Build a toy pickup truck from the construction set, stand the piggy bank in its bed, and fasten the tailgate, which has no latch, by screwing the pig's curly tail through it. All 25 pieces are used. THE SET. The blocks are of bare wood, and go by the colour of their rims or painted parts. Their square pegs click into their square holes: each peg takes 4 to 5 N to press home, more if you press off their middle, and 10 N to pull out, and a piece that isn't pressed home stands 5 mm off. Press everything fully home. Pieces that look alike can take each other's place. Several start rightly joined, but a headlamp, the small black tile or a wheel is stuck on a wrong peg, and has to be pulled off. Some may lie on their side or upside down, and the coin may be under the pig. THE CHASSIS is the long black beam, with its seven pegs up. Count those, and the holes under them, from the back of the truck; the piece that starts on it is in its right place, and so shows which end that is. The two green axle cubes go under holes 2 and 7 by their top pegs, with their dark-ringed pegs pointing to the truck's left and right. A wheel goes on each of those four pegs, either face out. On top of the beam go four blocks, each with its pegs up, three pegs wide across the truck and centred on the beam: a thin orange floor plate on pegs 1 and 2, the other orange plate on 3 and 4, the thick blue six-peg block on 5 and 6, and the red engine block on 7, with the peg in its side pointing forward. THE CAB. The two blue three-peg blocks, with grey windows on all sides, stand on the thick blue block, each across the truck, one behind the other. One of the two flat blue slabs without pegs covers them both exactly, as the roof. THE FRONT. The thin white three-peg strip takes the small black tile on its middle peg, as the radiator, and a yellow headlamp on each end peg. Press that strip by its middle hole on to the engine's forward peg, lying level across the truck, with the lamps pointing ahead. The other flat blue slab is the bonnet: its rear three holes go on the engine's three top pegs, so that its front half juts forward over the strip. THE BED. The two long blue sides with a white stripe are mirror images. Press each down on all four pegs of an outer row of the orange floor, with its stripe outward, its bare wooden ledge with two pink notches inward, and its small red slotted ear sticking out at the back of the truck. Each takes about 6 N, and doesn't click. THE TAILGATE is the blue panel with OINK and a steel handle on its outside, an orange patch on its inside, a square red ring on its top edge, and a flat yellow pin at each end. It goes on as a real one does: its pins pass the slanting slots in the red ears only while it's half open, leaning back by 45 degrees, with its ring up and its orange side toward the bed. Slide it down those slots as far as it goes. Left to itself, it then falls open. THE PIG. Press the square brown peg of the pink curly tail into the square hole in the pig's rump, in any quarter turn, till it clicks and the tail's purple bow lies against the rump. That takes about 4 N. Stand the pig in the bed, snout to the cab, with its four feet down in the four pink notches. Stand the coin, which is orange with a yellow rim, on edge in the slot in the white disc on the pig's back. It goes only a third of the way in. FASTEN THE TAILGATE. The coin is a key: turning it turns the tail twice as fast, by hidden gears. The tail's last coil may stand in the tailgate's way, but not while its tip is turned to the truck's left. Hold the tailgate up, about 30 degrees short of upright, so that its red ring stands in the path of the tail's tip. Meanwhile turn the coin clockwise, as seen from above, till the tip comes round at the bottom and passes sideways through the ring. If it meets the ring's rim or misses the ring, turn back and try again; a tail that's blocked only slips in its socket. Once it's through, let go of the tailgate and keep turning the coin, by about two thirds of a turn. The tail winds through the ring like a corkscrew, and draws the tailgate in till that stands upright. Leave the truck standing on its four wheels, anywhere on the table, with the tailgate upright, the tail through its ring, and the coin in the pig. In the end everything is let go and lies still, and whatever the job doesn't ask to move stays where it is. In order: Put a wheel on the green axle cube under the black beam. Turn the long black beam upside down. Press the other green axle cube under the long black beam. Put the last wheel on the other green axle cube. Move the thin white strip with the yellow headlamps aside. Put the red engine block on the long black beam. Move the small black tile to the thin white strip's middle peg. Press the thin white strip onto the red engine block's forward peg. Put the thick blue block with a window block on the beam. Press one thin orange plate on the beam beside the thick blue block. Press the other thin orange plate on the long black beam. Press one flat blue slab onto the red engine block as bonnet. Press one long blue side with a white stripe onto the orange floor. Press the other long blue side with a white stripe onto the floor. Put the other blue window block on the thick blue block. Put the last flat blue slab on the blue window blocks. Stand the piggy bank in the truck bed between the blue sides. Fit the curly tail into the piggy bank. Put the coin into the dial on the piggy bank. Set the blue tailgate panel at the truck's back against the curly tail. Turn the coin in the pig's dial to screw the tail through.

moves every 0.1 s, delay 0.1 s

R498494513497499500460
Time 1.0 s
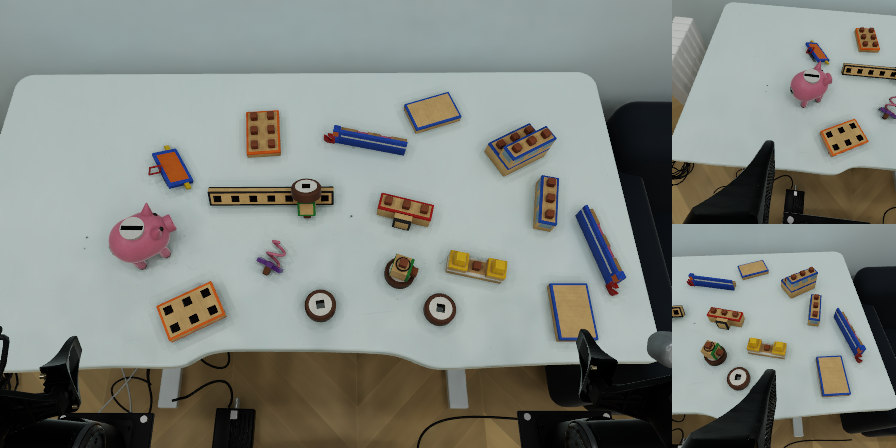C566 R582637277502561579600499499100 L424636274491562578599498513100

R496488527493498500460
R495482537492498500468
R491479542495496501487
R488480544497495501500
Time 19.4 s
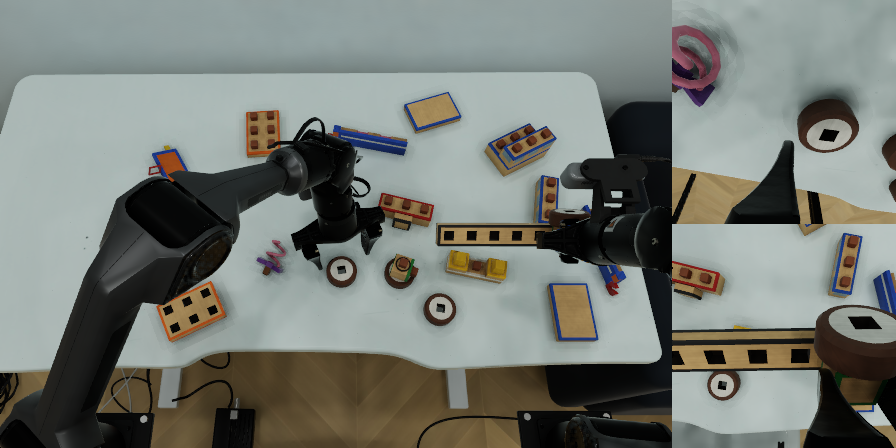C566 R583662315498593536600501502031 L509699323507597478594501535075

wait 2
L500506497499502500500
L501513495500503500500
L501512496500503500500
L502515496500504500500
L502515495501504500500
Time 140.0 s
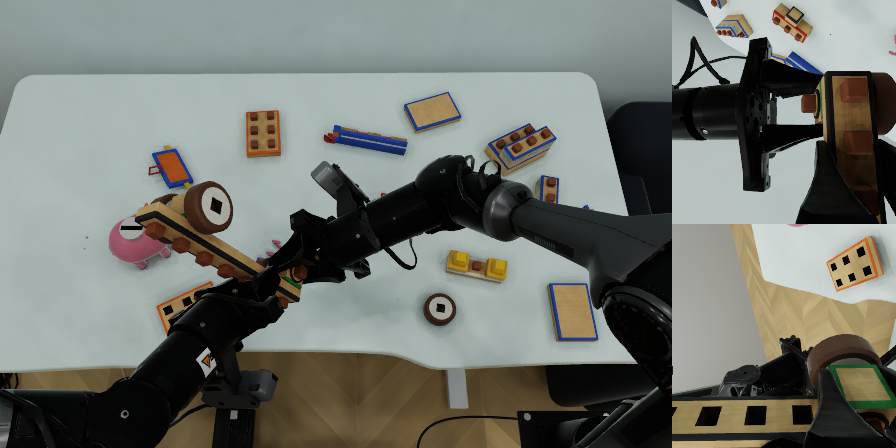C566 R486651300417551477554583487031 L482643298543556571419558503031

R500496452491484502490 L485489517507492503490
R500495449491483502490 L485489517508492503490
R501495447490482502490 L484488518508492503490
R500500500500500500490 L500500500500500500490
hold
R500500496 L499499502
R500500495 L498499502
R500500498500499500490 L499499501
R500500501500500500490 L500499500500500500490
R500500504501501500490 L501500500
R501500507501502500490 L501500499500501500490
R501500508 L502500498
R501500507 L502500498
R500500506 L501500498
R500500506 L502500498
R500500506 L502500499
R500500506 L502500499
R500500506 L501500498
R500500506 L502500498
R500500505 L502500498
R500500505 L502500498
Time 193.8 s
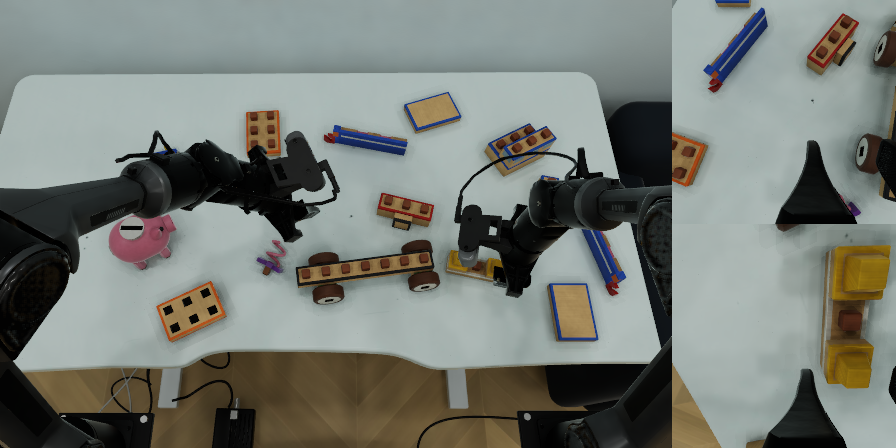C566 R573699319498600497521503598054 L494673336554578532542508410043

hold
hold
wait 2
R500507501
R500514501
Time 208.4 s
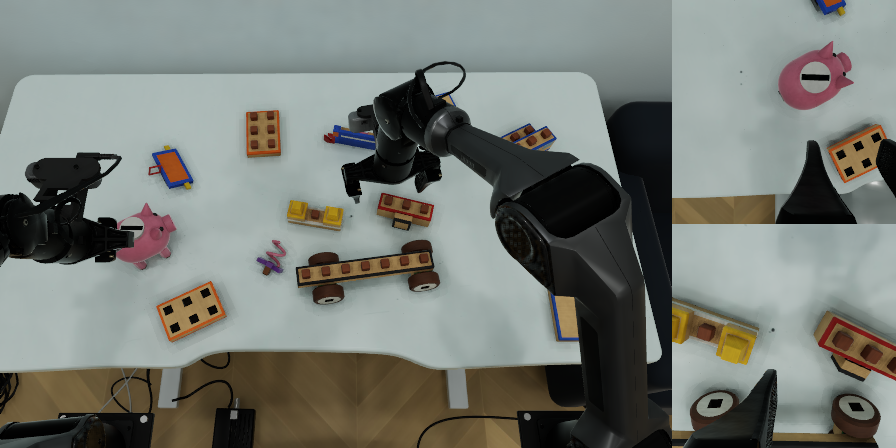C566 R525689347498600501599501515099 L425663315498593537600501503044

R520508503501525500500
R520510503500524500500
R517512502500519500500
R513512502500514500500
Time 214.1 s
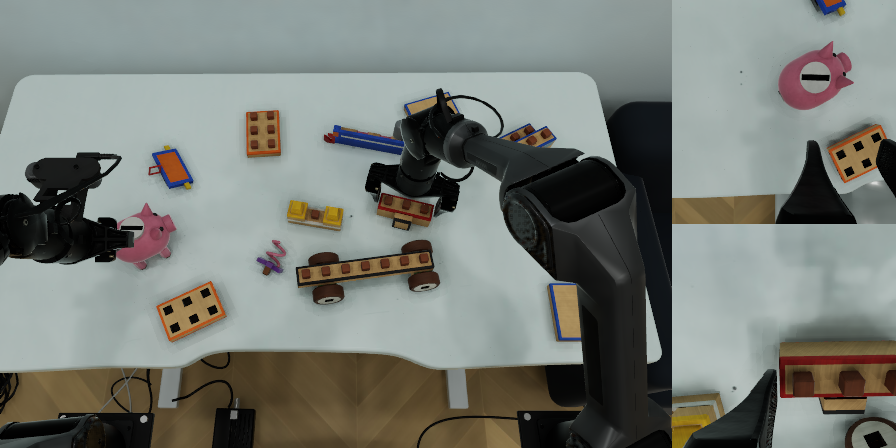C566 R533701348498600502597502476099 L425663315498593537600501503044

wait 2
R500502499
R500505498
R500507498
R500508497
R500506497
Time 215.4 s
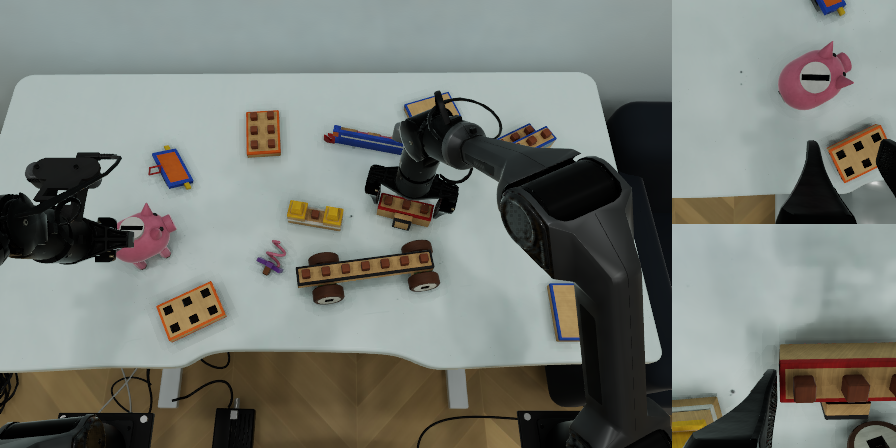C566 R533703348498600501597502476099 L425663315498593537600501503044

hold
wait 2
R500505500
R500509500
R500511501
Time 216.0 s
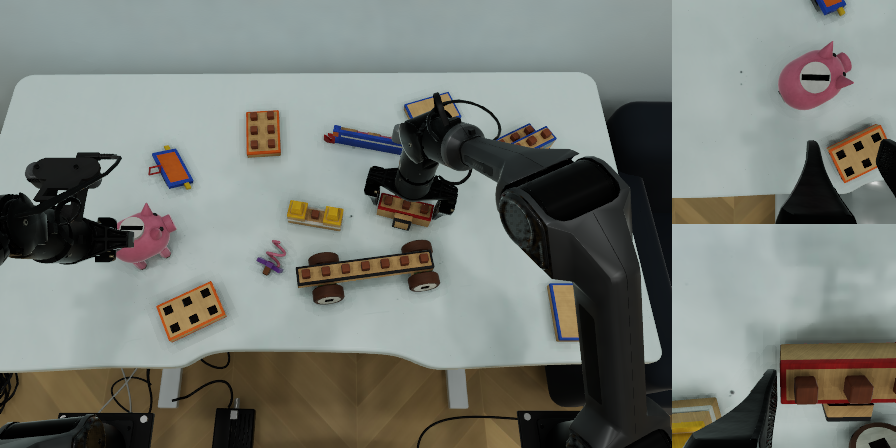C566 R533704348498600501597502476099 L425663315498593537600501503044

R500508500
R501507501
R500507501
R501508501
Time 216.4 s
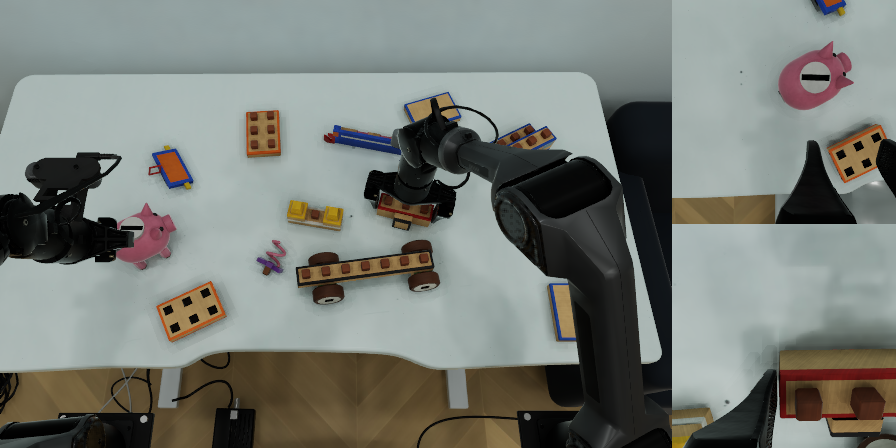C566 R533707348498600501597502476099 L425663315498593537600501503044

R501509501
R501507501
R501504501
hold
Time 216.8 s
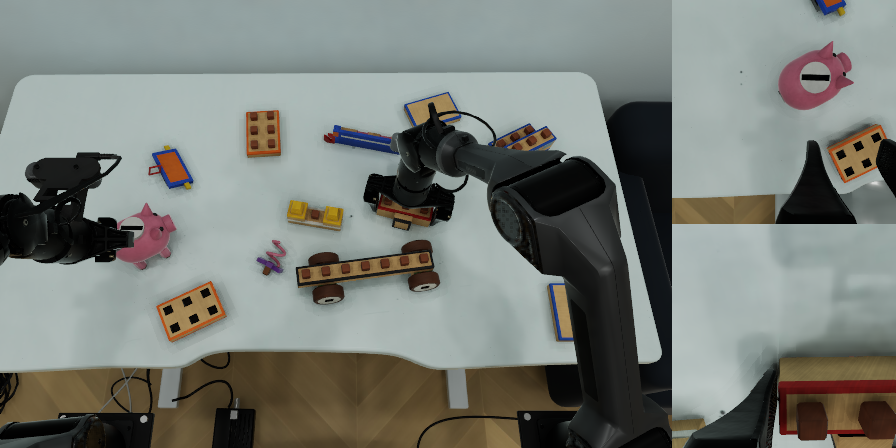C566 R533710347498600501597502476099 L425663315498593537600501503044

hold
hold
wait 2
R500499501500500500460
R500499501500500500460
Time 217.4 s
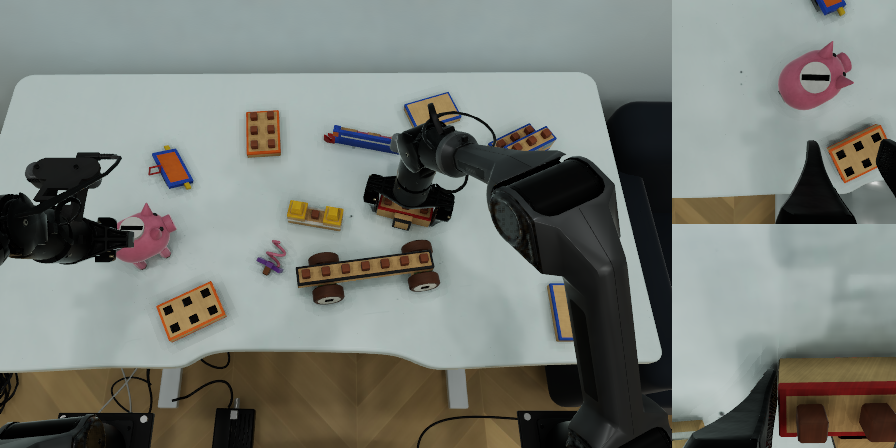C566 R533710347498600501597502476095 L425663315498593537600501503044

R500499501500500500460
R500499501500500500460
R500499501500500500460
hold
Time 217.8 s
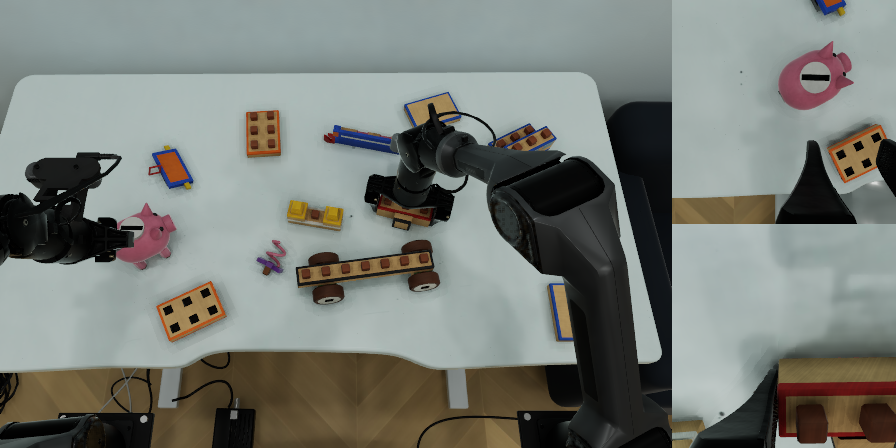C566 R533710348498600501597502476095 L425663315498593537600501503044

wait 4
R497485499500501501490 L514498495499498493500
R495470498 L528496491498496487500
R495470498500502501490 L526497491498497488500
R490467494500506503490 L529497488497497487500
R482467488499510506490 L530497486496498486500
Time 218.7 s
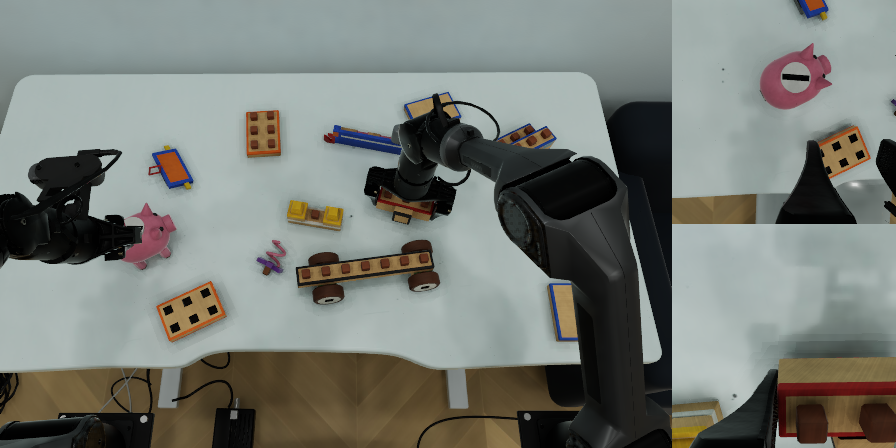C566 R532702348497600502596503473095 L431660315506592538599490508044

R477464484498512507490 L533497484495498485500
R475465479497513508490 L536496482494498484500
R474467477496514508490 L537495481494498483500
R477471477496513508490 L534495482494499484500
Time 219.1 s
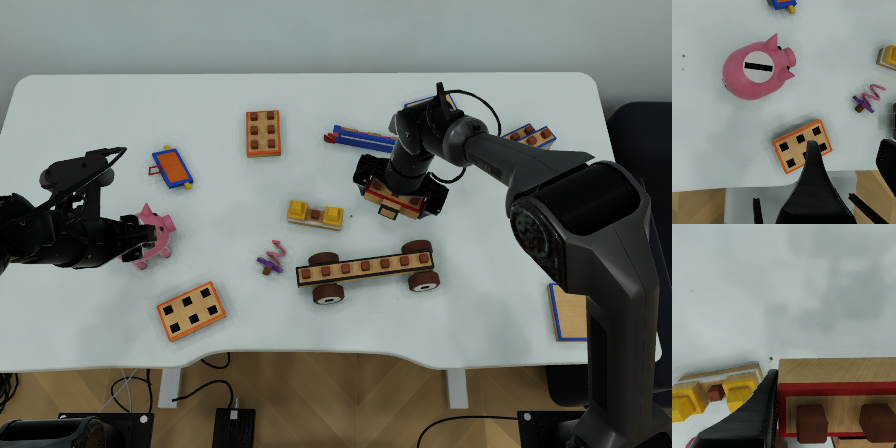C566 R524691344488599501591511460095 L441657312519591537596475511044

R476472475495513508490 L535494481494499483500
R475472474495514509490 L537492481494500483500
R478476476495513508490 L534492482495501484500
R477475474494513508490 L535490482495501484500
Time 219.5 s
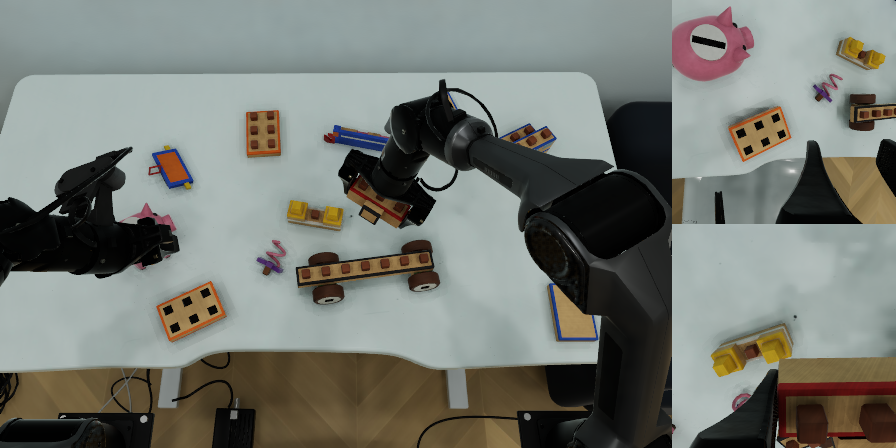C566 R516682338479598500582517446095 L451654309533587535591460514044

R477474472493514508490 L537488481495501483500
R479477474493512508490 L533489482495501484500
R479477472493513508490 L534487482494502483500
R478476470492513509490 L536485481494502482500
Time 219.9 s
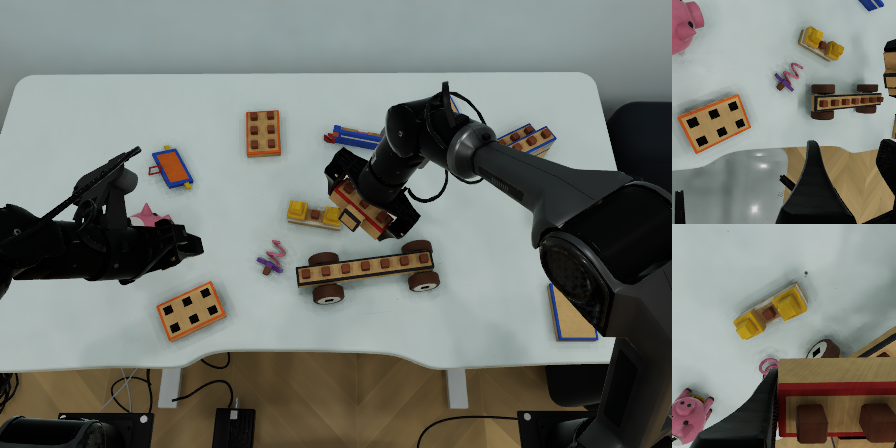C566 R509674331471596498572521434095 L460649306546582535583446516044

R481479473493512507490 L532486482495503484500
R480478472492512508490 L533484482495503484500
R480477470491513508490 L535482481495503482500
R483480473492511507490 L530485482496503484500
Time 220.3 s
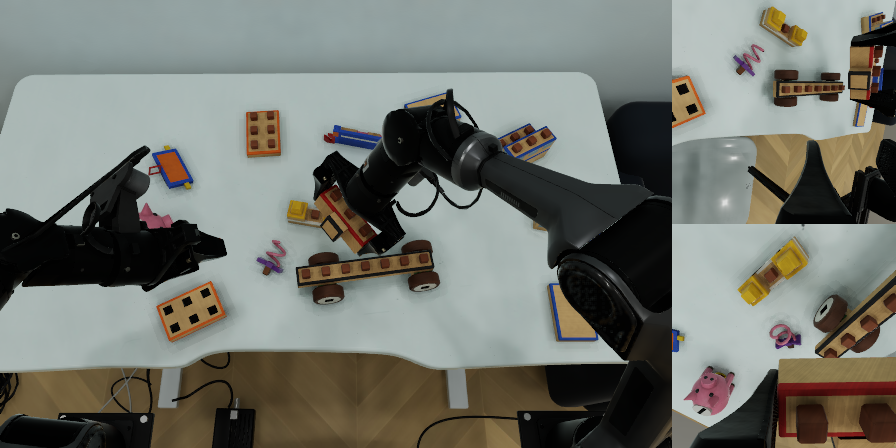C566 R502667324462592495560521423095 L470643303559574532573434516044

R482479471491512507490 L534487482495503484500
R482477468489512508490 L539488483495504484500
R485481472490511507490 L534491486496504486500
R486481472490510507490 L520496492497502491500
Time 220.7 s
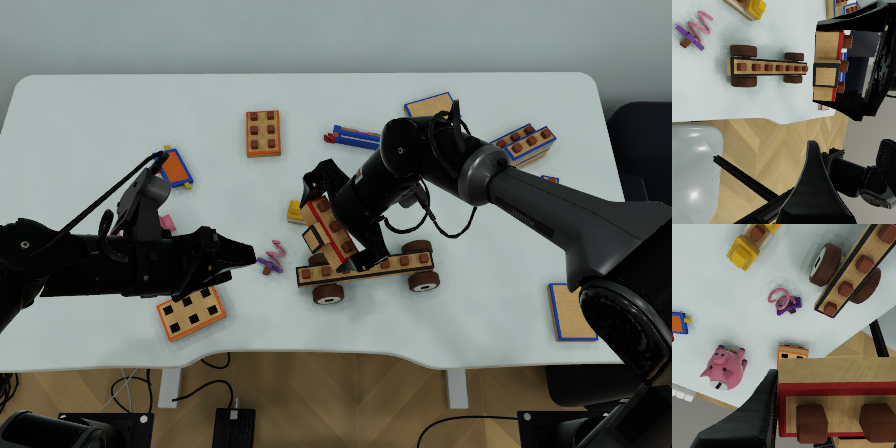C566 R497660316454588492548518414095 L480638299572563528562423516044

R487483473490510506490 L509501496498501496500
R488483473490510506490 L504503496
R491487480493507505490 L503504496
R493489483494506504490 L502504496
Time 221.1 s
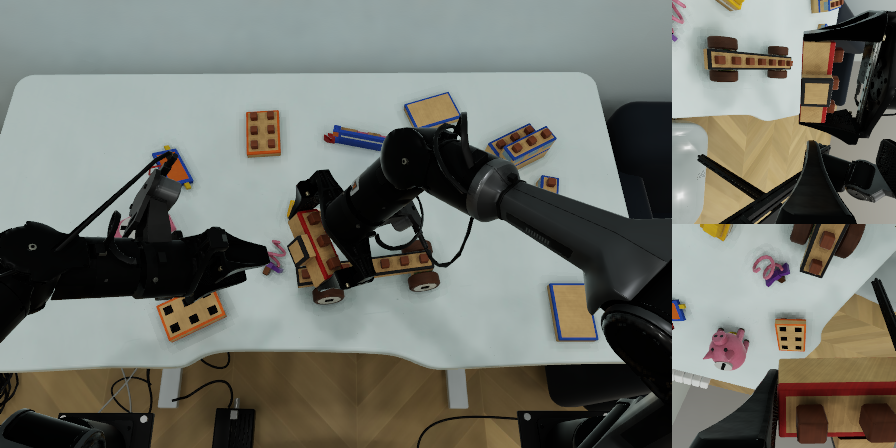C566 R493655309448584489538512408095 L482637299574561528559421516044

R494490485494505503490 L502505496
R494491485494505503490 L502505496
R495492487495505503490 L502504496
R496493488496504503490 L502504496
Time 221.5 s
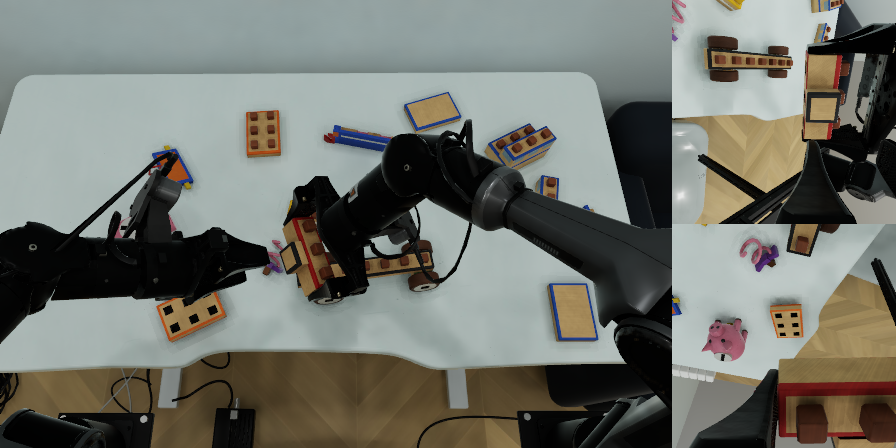C566 R491653306445583488534509406095 L482637299574561528560421516044

R496493489496504502490 L502504496
R496493489496503502490 L502504497
R496494489496503502490 L502504497
R497495491497503502490 L502504496
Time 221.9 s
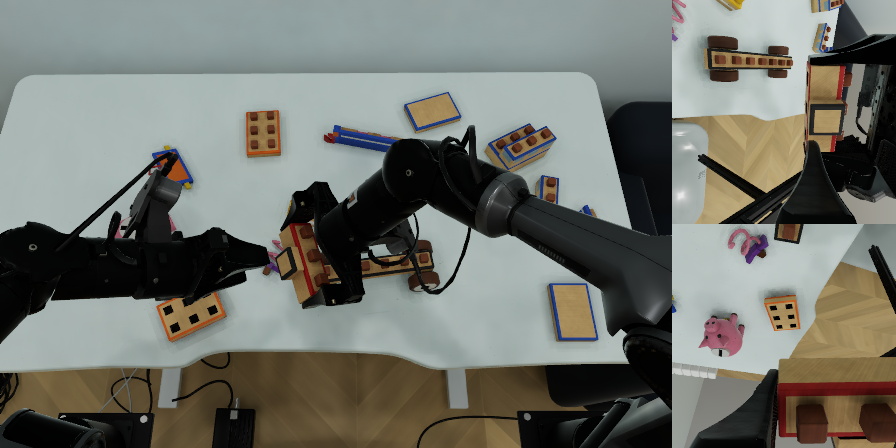C566 R490651304443581486530505405095 L482637299574561528560421516044

R498497493498502501490 L502504496
R499498495 L502504497
R500498497 L502504496
R500498497 L502504496
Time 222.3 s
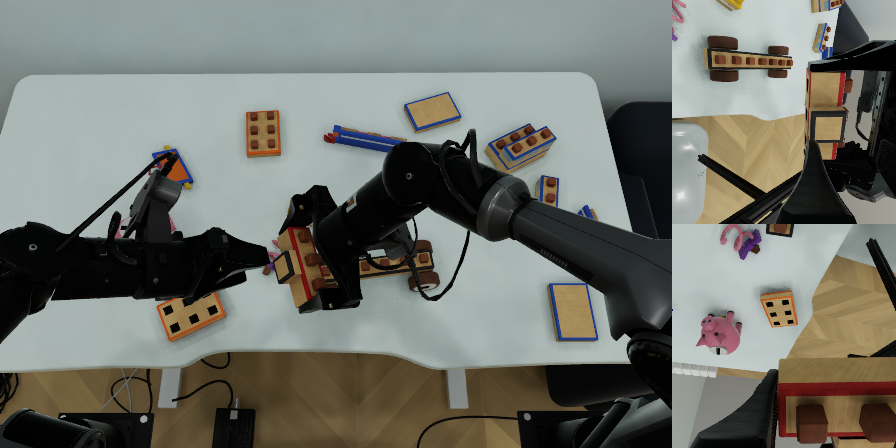C566 R490651302442580486529504404095 L482637299574561528560421516044

R500498497 L502504496
R500498497 L502504496
R500498497 L502504496
R500499497 L502504497
R500499498 L502503497
L502502498
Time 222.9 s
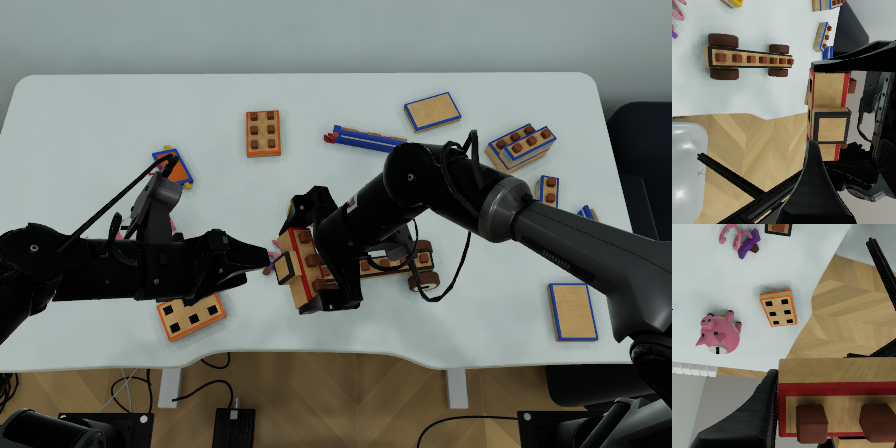C566 R490650302442580486529504404095 L482638298574561527559421517044

L502501498
L502501498
L501502498
L501501498
L501501499
L501501499
L501501499
L501501499
L501501499
hold
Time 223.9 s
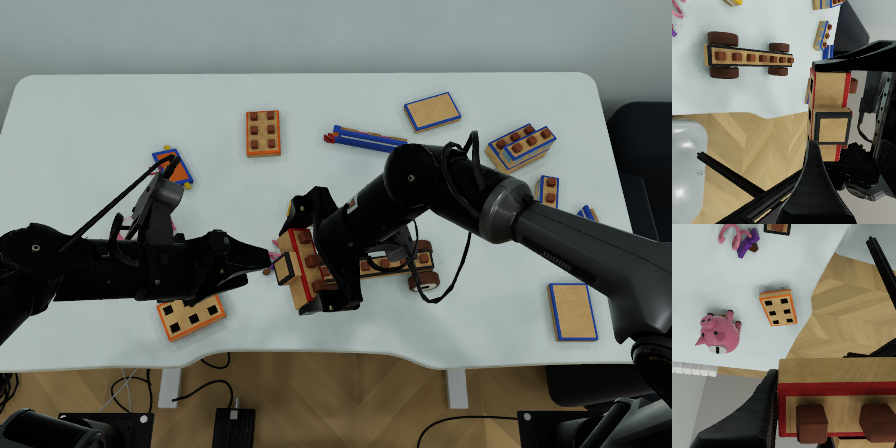C566 R490650302442580486528504404095 L482638298574561527559421517044

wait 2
L506505500
L512510502
L515512504
L514511505500500500500
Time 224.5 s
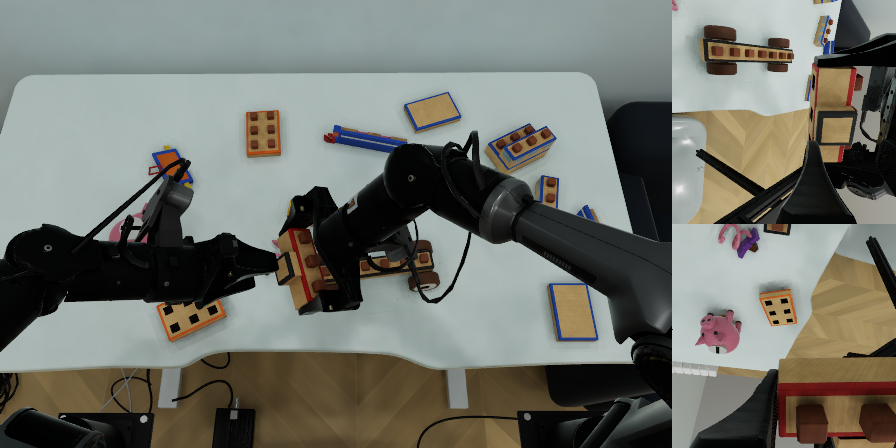C566 R490650302442580486528504404095 L486641298575562525559421517044

L512509505
L507505503
L506504502
L506504502
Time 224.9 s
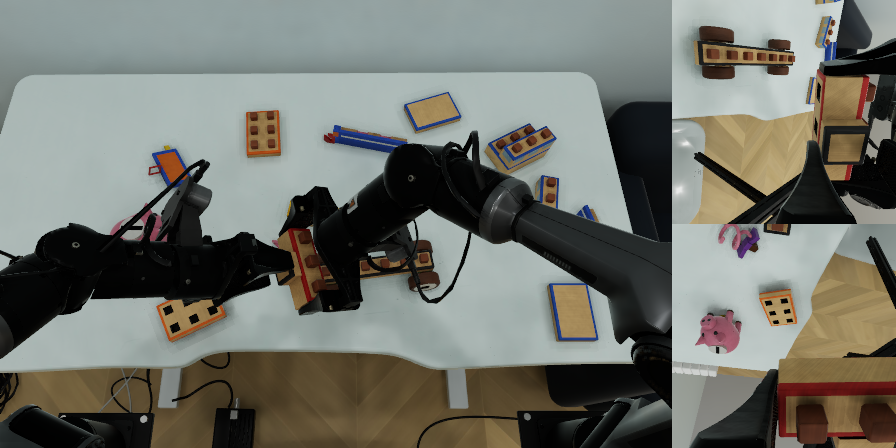C566 R490650302442580486528504404095 L489643299575562525559421517044

L506505502
L506506502499500500500
L507505502
L505504501
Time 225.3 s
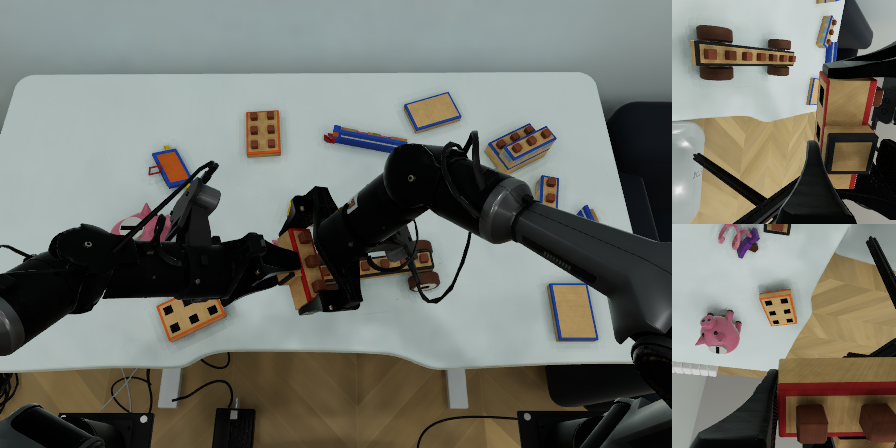C566 R490650302442580486528504404095 L490645300575562525559421518044

L503501501
hold
hold
hold
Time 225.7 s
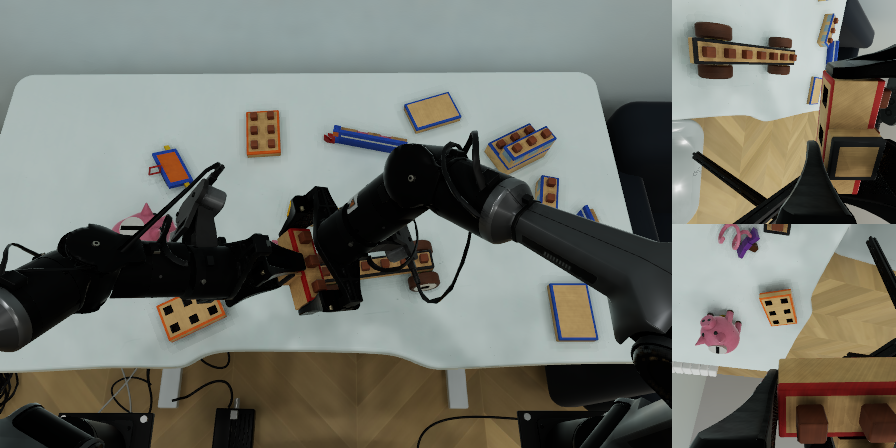C566 R490650302442580486528504404095 L491646300575562525559421518044

L500499501501500500460
L500500501501500500460
L500500500500500500471
L500500501500500500471
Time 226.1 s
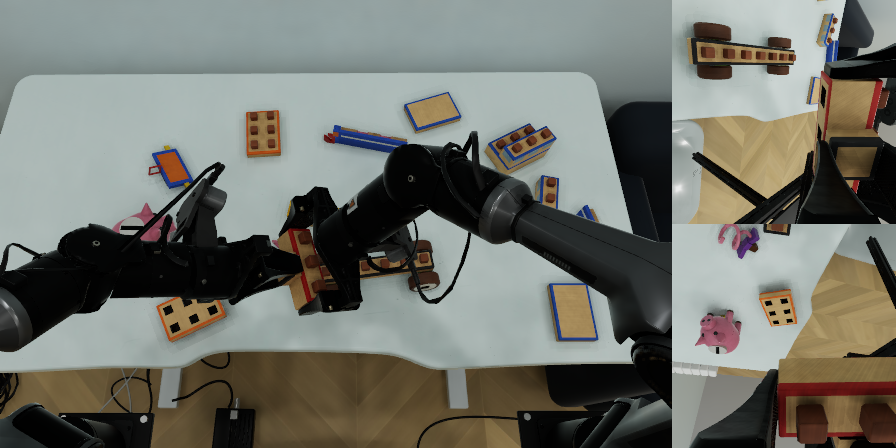C566 R490650302442580486528504404095 L492645300575562525559421518030

L500500501500500500471
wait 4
R506506501500499498490 L499498500
R511512502500499496490 L498496500
R511513502500498496490 L498496500501499499490
R514516502500498494490 L497494500
R517519502500498493490 L497493500
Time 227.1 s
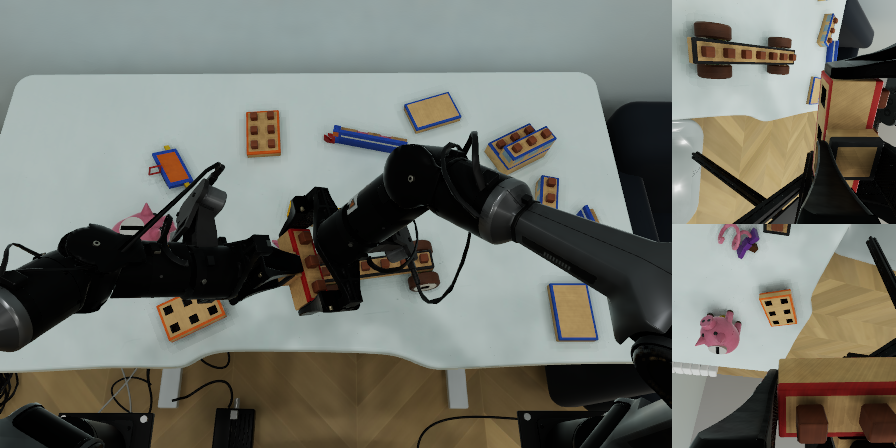C566 R490650302442580486528504404095 L492645300575562525559421518030

R519522503500498493490 L497492500
R520523503500498492490 L497492500
R522525503500498492490 L496491500
R524526504500498491490 L496490501503500499490
R526528504500498490490 L495489501503500499490
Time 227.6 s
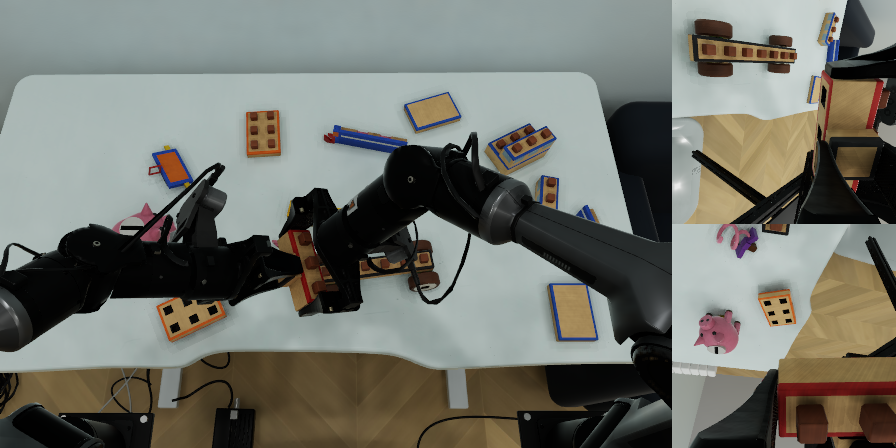C566 R490651301442580485529503404095 L492646299575562524559422519030

R528530505500498490490 L495489502504499498490
R529531505500498489490 L495489502503499498490
R526529504500497490490 L497489502503500499490
R511514501500497495490 L499492500
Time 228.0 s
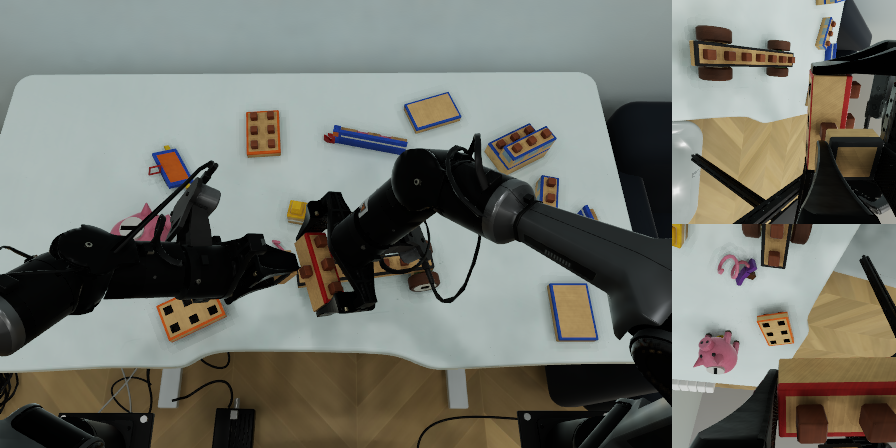C566 R496657303449585485530501405095 L490644300575561526558421518030

R505507500500498498490 L500493499
R505507500 L500494498
R505507500 L500493498
R505506501 L500493499
